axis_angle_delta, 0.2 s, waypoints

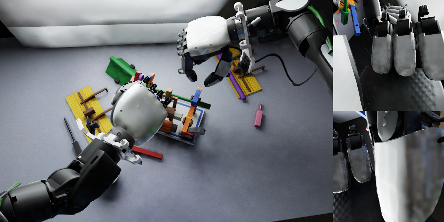R 494 -60 157, -53 21 -82, -34 -94 -2, 16, tips 23 95 79, 27 55 84, 23 74 8, 40 72 -2, 58 70 -13. L 420 98 183, 35 -15 -92, 64 -68 36, 32, tips 34 -100 70, 36 -47 77, 15 -76 6, 30 -74 -6, 46 -72 -18. Camera 166 40 744, 40 -2 -92, -6 -100 0

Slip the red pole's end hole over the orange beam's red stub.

right position: -0.1 -0.1 -0.3; rotation: -0.88 0.44 0.18 0.5; gripper: 2.2; thumb: 0.0 0.0 0.0; index: 0.0 0.0 0.0
left position: -2.3 -0.7 -2.3; rotation: -0.21 0.88 0.43 7.9; gripper: 2.9; thumb: 0.0 -0.1 0.0; index: 0.0 0.1 0.0; middle: 0.0 0.0 0.0
